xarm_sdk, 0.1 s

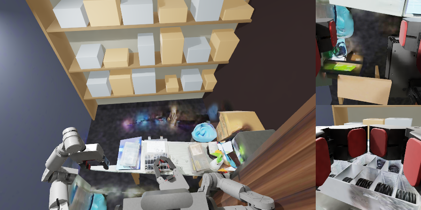R 435 2 72, 92 39 -2, 39 -92 -1, 2. L 376 428 144, -1 0 -100, -4 -100 0, 106. Camera -47 22 1266, 65 -3 -76, -7 -100 -2
right.set_servo_cartesian([435.1, 2.1, 72.0, -157.3, -88.7, 0.0])
right.set_gripper_position(18)
left.set_servo_cartesian([376.4, 427.6, 144.3, -179.9, 0.7, -2.3])
left.set_gripper_position(850)

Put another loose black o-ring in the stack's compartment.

right.set_servo_cartesian([410.1, -41.3, 76.1, -57.5, -87.4, -109.5])
right.set_gripper_position(20)
left.set_servo_cartesian([376.3, 427.6, 144.3, -180.0, 0.7, -2.3])
